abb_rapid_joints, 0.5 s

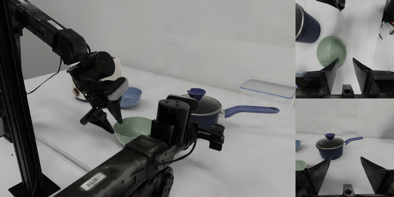R joints 4 -1 1 -10 -1 -4, 241 -285 113, 98 9 -19, 10 -99 4, 88. L joints -77 98 73 -41 -15 7, 128 -79 89, 31 -32 -89, -95 -20 -26, 42. Camera -300 -555 433, 71 59 -38, 64 -77 0
T_ROB_R: MoveAbsJ [4.4,-0.6,1.4,-10.1,-1.0,-3.6], vmax, fine, tool0;
T_ROB_R: g_MoveTo 87.8;
T_ROB_L: MoveAbsJ [-76.9,97.9,72.6,-40.7,-15.4,6.7], vmax, fine, tool0;
T_ROB_L: g_MoveTo 41.9;

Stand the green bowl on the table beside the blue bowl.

T_ROB_L: MoveAbsJ [-76.1,102.5,71.8,-34.7,-14.9,7.5], vmax, fine, tool0;
T_ROB_L: g_MoveTo 33.8;
